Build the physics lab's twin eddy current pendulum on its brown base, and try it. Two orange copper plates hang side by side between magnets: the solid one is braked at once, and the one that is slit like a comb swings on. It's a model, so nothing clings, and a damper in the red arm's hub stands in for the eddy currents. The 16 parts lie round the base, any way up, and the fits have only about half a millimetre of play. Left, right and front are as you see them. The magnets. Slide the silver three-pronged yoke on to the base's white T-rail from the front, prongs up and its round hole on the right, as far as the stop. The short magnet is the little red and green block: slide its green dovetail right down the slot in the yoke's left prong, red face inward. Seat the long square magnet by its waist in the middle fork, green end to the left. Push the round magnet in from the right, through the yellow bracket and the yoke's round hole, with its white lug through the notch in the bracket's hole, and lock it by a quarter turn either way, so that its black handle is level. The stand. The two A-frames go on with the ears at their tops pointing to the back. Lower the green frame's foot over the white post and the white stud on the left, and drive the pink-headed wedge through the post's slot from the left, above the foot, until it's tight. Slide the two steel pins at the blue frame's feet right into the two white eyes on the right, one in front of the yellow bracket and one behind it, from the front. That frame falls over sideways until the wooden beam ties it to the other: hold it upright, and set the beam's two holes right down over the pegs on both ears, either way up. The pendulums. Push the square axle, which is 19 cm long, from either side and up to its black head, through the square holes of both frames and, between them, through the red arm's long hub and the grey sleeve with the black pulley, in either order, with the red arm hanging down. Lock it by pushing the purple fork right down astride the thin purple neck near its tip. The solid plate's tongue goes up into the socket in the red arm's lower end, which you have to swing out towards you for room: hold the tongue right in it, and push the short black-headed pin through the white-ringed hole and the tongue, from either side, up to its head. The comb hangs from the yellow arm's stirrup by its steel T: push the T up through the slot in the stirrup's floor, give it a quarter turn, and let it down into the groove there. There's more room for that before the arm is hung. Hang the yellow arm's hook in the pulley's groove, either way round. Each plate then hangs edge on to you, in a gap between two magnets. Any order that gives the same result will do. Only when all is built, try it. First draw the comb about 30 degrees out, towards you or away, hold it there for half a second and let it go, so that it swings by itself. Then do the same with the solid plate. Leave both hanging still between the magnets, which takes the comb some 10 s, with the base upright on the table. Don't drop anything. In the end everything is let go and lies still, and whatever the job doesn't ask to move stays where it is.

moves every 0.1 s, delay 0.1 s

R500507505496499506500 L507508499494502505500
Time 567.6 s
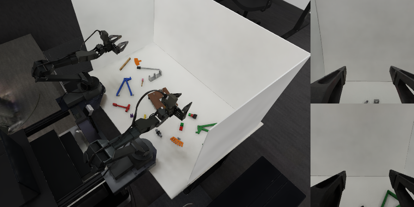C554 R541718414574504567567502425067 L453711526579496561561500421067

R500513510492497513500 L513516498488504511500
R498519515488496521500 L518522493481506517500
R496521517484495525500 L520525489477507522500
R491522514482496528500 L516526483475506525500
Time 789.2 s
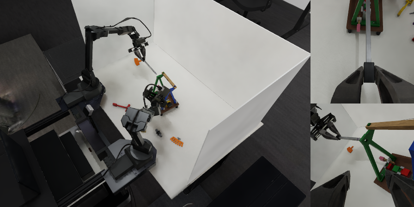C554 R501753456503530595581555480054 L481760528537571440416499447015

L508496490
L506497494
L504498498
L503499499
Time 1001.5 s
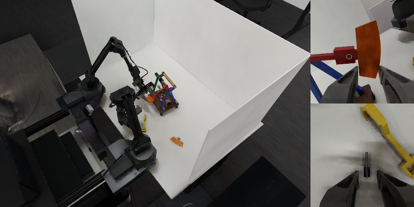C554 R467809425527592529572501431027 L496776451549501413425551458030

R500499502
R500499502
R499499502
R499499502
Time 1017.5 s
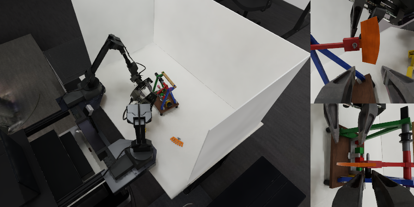C554 R500768451534553578551420532009 L492776461550501414425551457039

L496500498
L496500498
L496500498
L497501498
L498500499
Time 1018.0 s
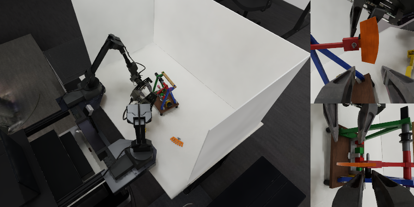C554 R500768451534553578551420532009 L491776461550501413425551457039

L498500499
hold
hold
hold
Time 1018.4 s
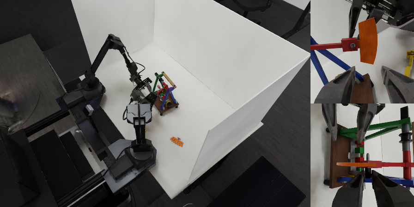C554 R500768451534553578551420532009 L491776461550501413425550457039

hold
R504507502
R508514505
R512519506
R513519507
R513516508
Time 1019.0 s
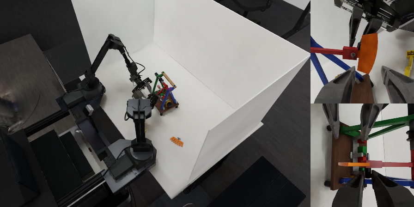C554 R502773453534553578551420532009 L491776461550501413425550457039

R512513508
R510510507
R506506504
R505505503
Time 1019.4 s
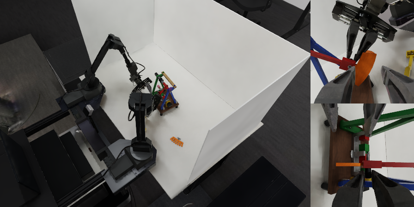C554 R506778455534553578551420533009 L491776461550501413425550457039

R505504503
R506504504
R506504504
R506503504
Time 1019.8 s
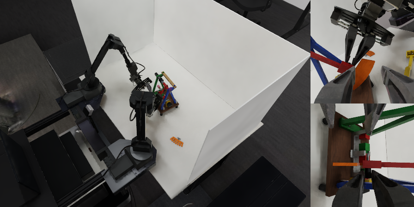C554 R508779456534553578551420533009 L491776461550501413425550457039

R505503503
R503501502
hold
hold
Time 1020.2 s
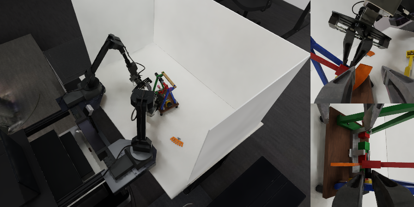C554 R510780457534553578551420533009 L491776461550501413425550457039

hold
hold
hold
R499499500500500500514
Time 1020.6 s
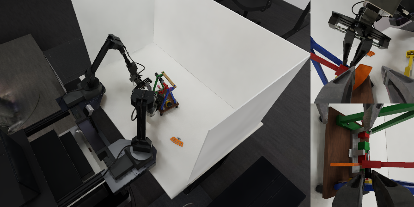C554 R510780457534553578551420532009 L491776461550501413425550457039

R499499499500500500510
R499499499500500500507
R499501498
R499502497
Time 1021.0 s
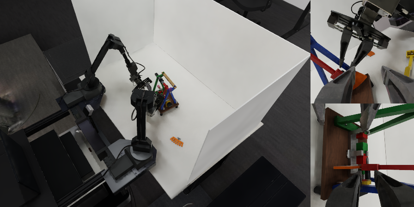C554 R510780458534552578551420531018 L491776461550501413425550457039

R499502498
R496499492
R494495487
R490488478
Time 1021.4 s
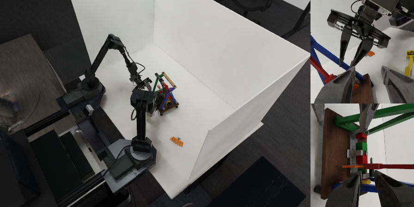C554 R510779457534552578551420531018 L491776461550501413425550458039

R486485471
R490490479
R494498488
R499504494
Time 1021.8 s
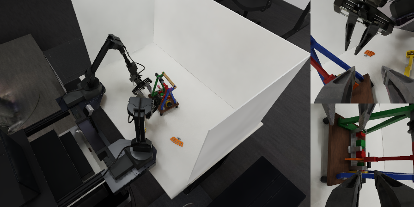C554 R507774450534552579551420531018 L491776461550501413425550457039

R499504497
R499504497
R499504497
R499503498
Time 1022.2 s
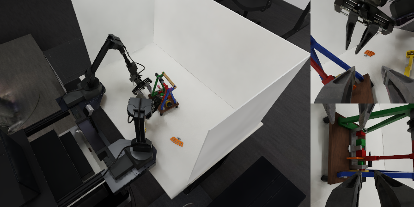C554 R507774450534552578551420531018 L491776461550501413425550458039

R500503499
R500503499
R500502499
hold
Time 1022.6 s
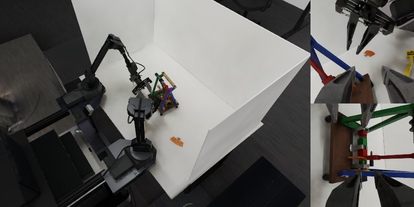C554 R506774449534553578551420532018 L491776461550501413425550458039

hold
R504503495500506504532 L501500498498496506487
R508505491500513508532 L501499496497492512487
R513508485501521514520 L500499494496486520492
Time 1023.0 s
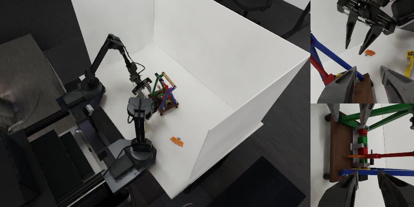C554 R507775448536554576554421530037 L491776461552502415424547455031

R516509480502526518500 L500500492495482525500
R517509477502530520500 L499500493494478528500
R518508476503532520500 L498501495493477529500
R518508476504534520500 L498502498493475528500
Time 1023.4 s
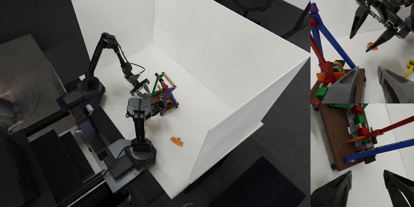C554 R512779441546562564575434510049 L491776459568515428427521435027

R518507478505534519500 L498503500493474527500
R517505480506535518500 L500503502493473526500
R517505480507536518500 L501504503492472525500
R515504481507535517500 L502505503490472524500
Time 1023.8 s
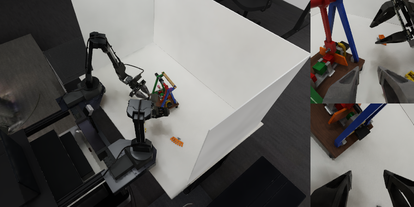C554 R518783432554571546584452475049 L492776459580533449449493414027

R515504481507536517500 L502507502489472524500
R512504483507535517500 L501510498487473525500
R511504484508535516500 L500511494486474525500
R509505485508535516500 L501511488485475525500
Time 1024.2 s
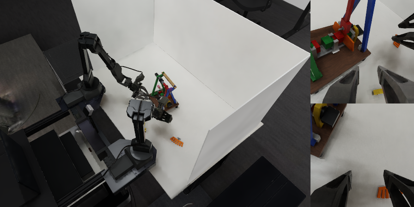C554 R522786424554580527573471438049 L491779459580552471486469406027

R509505486508535516500 L500511484485476525500
R507505488508535516500 L497513479484478526500
R506505489508535516500 L495513476484479527500
R505506490508534516500 L493514474484480527500
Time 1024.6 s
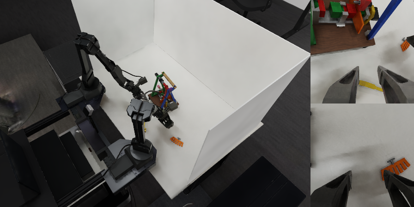C554 R524789417546588511544488411049 L489784454567572481525454415027

R505506491508534515500 L491516472484481528500
R506507492508534515500 L491517471484481529500
R506507492509534515500 L491517471485481530500
R509508491509535515500 L492516473485481529500
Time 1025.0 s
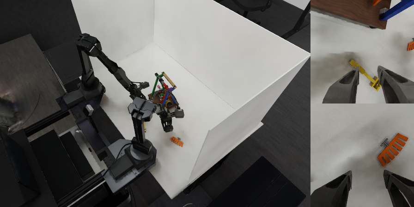C554 R524792411531595501505499400049 L485789445545587480561453436027

R510509490509535515500 L493516474485481529500
R513510488508534514500 L496515476485480529500
R514511486508533513500 L498514478484480529500
R514510485506527511500 L502513483484479527500
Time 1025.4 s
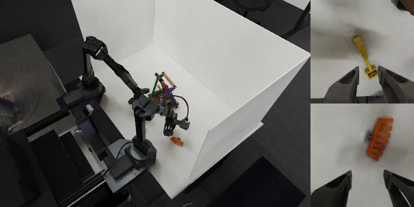C554 R526796406512599499464503407049 L481794436519594471587470461027

R513509486505522508500 L505512486484478526500
R510504493504513504500 L508510490486481523500
R508501499503506501500 L509508492488484519500
R507499504 L507505496493490511500
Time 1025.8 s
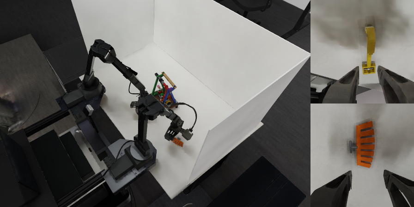C554 R528799400501600501443501418049 L481798432501590457599493487027

R507498504 L505502498496495505500
R507498504 L504502499499498502500
R507498503 L504502500
R506498502 L503502500
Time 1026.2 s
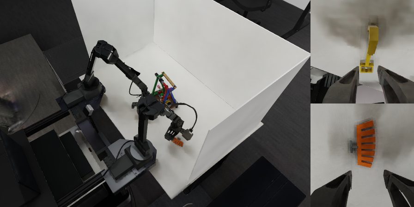C554 R528799401501600502442502418049 L481798431498588453600499493027

R504498501 L503501500
R503499501 L502501500
hold
hold
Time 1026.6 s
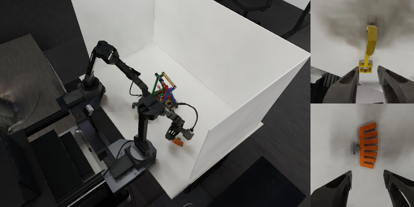C554 R529799401502600503442503418049 L482799430497588452600500493027

hold
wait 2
L500507495
L499513492
L500515490
